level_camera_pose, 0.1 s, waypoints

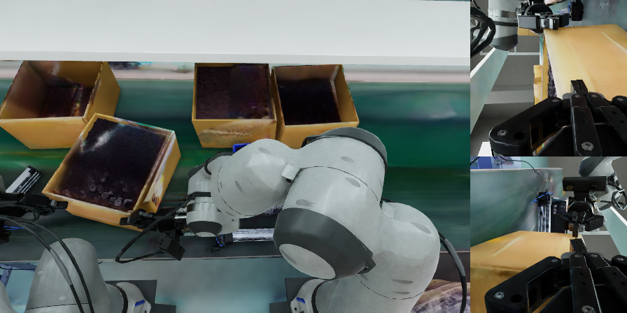R -302 795 226, -99 16 1, -16 -99 6, 0. L -497 794 275, 99 11 6, -11 99 -2, 1. Camera 942, 3 87 50, 100 -3 0
R424699307401516501484401506000 L376698319599511506489599498001

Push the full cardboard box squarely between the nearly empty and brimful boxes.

R424700309401516501484401506000 L377700320599511506489599498000
